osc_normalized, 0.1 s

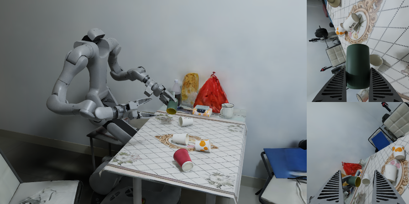R 454 -183 267, 60 80 -8, 43 -40 -81, 93. L 478 164 174, 82 -10 -57, -50 39 -78, 67. Camera 1008 -1664 878, -33 88 -34, 94 35 0

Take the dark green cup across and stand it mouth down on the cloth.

[0.000, 0.000, 0.000, 0.000, 0.000, 0.000, -0.58, -0.013, 0.056, -0.006, 0.117, -0.009, -0.019, -0.02]
